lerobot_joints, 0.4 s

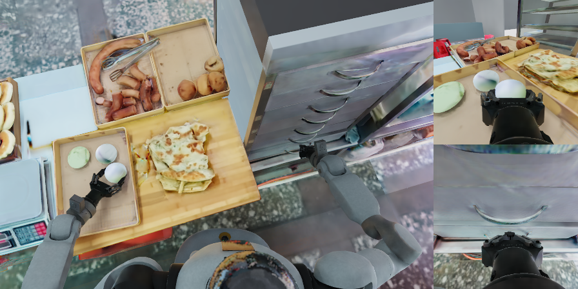R joints -48 42 -18 73 54 -26 2, 531 -348 -131, 56 14 -81, 24 -97 0, 0. L joints 127 -34 -53 -95 -49 -10 26, 373 443 43, 79 -36 -49, -42 -91 0, 78. Camera 91 46 1241, 31 0 -95, -1 -100 0
{"right_j1.pos": -48.2, "right_j2.pos": 42.3, "right_j3.pos": -18.1, "right_j4.pos": 73.2, "right_j5.pos": 54.3, "right_j6.pos": -26.0, "right_j7.pos": 2.0, "right_grip.pos": 0, "left_j1.pos": 126.8, "left_j2.pos": -33.7, "left_j3.pos": -53.1, "left_j4.pos": -94.9, "left_j5.pos": -49.3, "left_j6.pos": -9.6, "left_j7.pos": 25.7, "left_grip.pos": 76}

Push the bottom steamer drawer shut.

{"right_j1.pos": -46.6, "right_j2.pos": 42.3, "right_j3.pos": -17.7, "right_j4.pos": 73.8, "right_j5.pos": 54.5, "right_j6.pos": -27.7, "right_j7.pos": 1.9, "right_grip.pos": 0, "left_j1.pos": 126.7, "left_j2.pos": -33.4, "left_j3.pos": -53.1, "left_j4.pos": -94.6, "left_j5.pos": -49.2, "left_j6.pos": -9.3, "left_j7.pos": 25.6, "left_grip.pos": 75}
